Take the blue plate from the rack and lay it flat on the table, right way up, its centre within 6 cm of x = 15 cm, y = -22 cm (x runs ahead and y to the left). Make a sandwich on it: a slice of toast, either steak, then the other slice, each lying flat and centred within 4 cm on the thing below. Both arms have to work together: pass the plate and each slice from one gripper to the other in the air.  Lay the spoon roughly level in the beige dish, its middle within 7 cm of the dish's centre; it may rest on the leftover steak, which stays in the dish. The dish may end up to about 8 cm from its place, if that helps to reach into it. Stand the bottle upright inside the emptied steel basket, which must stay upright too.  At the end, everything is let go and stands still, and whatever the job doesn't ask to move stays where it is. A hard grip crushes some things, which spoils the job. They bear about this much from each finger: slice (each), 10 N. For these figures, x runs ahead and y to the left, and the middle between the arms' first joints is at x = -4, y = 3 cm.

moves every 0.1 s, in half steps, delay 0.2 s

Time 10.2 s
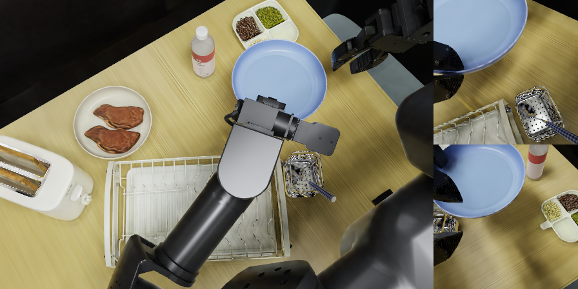C573 R565693352464593499593536504040e662652320 L525708327512593534468535412005e475662232

R479552497496500500500e506476531
R488548498
R488542498
R485536498e498492515
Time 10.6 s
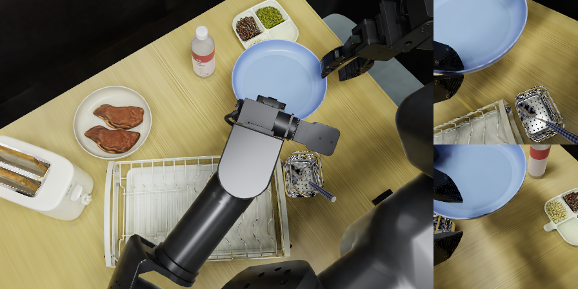C573 R561703351464593497593536503040e662650323 L525708327512593534468536412005e475662232

R486534497e500486521
R497520501501500498460
R500508500500500500460
R499502502500500500470
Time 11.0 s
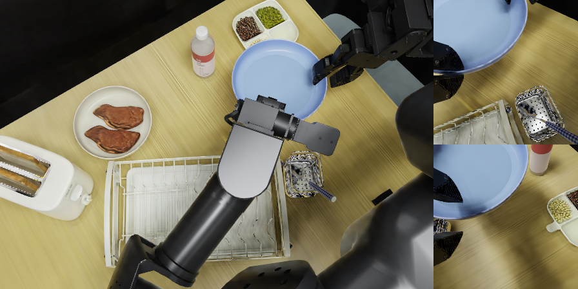C573 R559709351464593496593536503030e661649325 L525708327512593534468536412005e475662232

R501502503500500500490
R500500500500500500495
R500500500500500500495
R500500500500500500495
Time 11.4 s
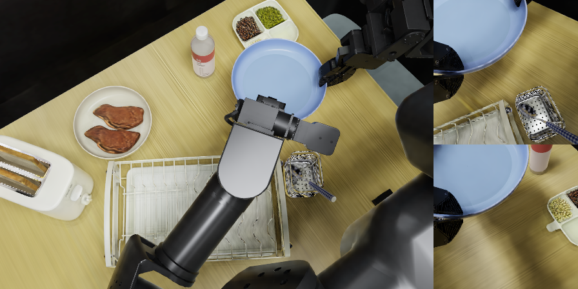C573 R559709351464593497593536503005e661649325 L525708327512593534468536412005e475662232

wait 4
L500502500500500500522
L500502500500500500522
L498502499500500500517
L498502499500500500506
hold
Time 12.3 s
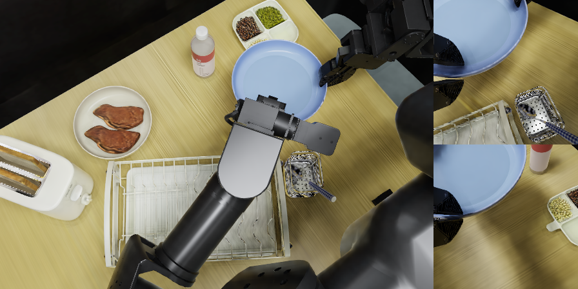C573 R559709351464593497593536503005e661649325 L526708327512593534467536413024e475662232

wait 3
L496480491
L494458485
R522504498 L486438481502494497500
R544506495e545448502 L477428476503488495500
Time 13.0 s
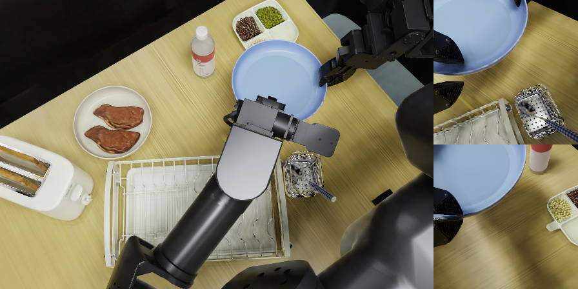C573 R559709351464593497593536503005e663647325 L525705325512594533467535412025e474661230

R584514494e571414496 L458446477506472494500
R611518493502498497496 L447468480508460490500e483484452
R628522489501496494496 L442486477507456488500e486482444
R632522489503496495496 L440490480509456489500
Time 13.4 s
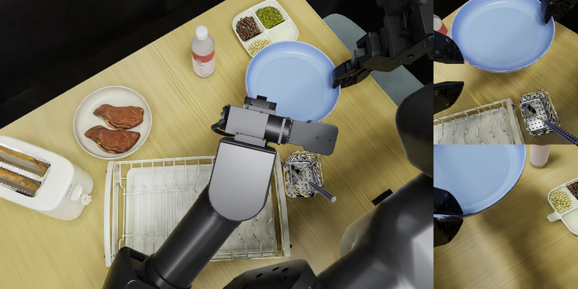C573 R572711350462593497593538503005e673637321 L516694321510592539487540409025e472659224

R634524490 L440494480510454487500
R635526493 L440496480510452487500
R622542490500502496496 L441496479507454488500
R613558487 L440494480507454488500
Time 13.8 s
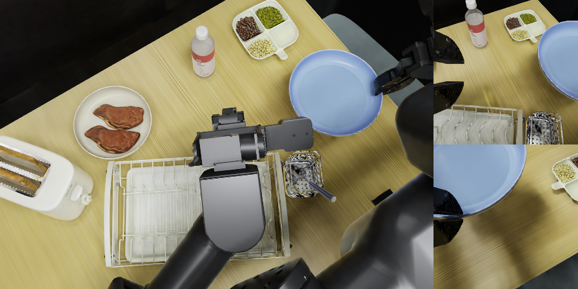C573 R598715347464593497593536506005e683627308 L503692317503588547521546414025e472657214

R578586479499500497496 L436494483510454487500
R549608477 L441496483510454487500
R519616470 L439496482510452487500
R508618470 L440496485511454488500
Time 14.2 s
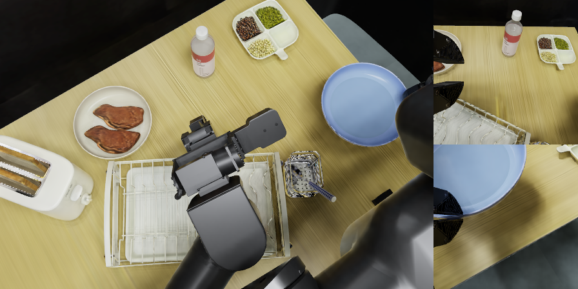C573 R615732344466594498594534507005e684628298 L489692313493585552553547429025e476658208

R500600475 L437498486511454488500
R501582478 L436500487512454486500e560534490
R500554491 L435502489514452487500e574540495
R498536495 L434506484511452488500
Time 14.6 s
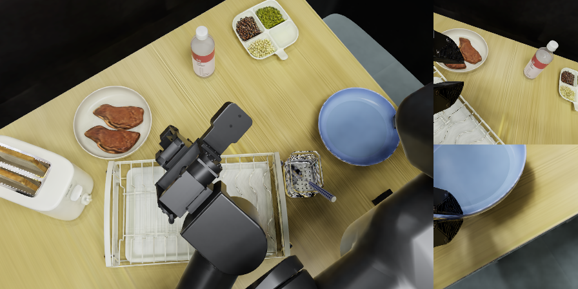C573 R616753340466594498594534507005e680636298 L476691311483582555577546455025e483662205

R497528501 L433506485513454489500
R498526499 L430506491515452490500e580538522
R498514499 L432510490516452488500e593540534
R499504502e495508493 L434514491516454488500
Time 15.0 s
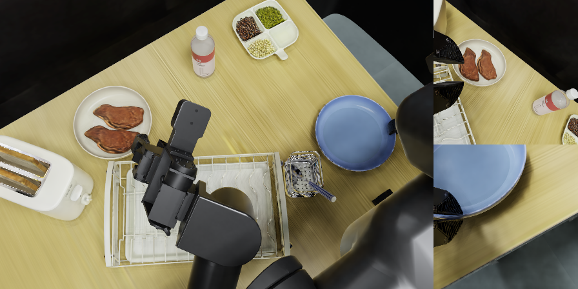C573 R616759339466594497594534506005e678640299 L462692308469578555590543489025e495669208

R499502502500500500520 L431512489517454491500
R501500503502500501520 L431512492518452489500e569522561
R503500504503500499516 L430514493518452489500e568518570
R503500502501500498506 L429514495518454492500
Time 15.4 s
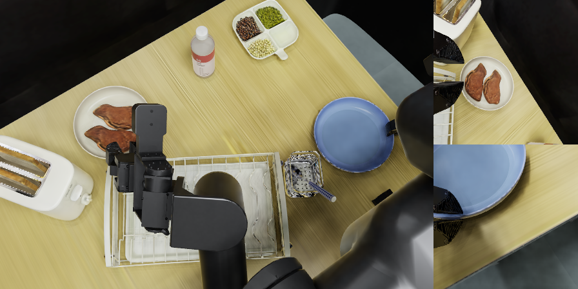C573 R616760339465594497593535506017e677641298 L448695306457574551590535525025e510675217

R509478500 L429514495520456493500
R515456502 L429514497520454493500
R520432505502498501500 L428514494518454492500
R519418504 L429512495520454493500
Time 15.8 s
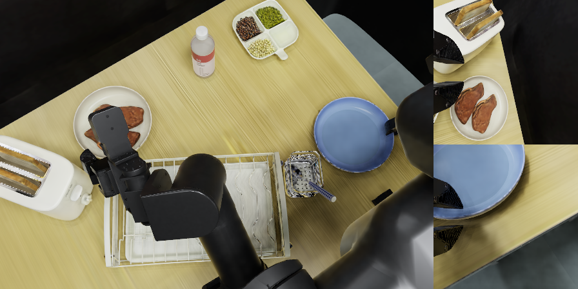C573 R617755339465594498594535506023e679638297 L433698305444570545578525558025e519677229

R478418506502494505540 L426512493520454493500
R438424509504492514540 L421514490520448493500
R405432514506492517540 L413514488523444492500
R395440512505492516540 L411516487525442491500e462494522
